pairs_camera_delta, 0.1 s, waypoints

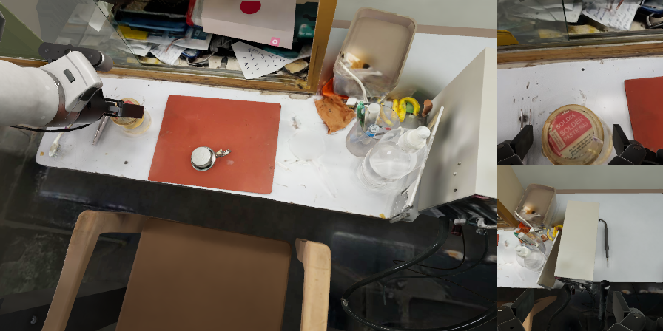R 348 35 176, 17 -19 97, 98 16 -14, 89. L -283 -131 653, 19 -13 97, 97 20 -16, 89. Camera 594, -10 -29 -95

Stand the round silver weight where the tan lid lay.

L: position x=-3 y=+1 z=-31 rotation rx=+0.6 ry=+0.5 rz=+0.7 grip=+1
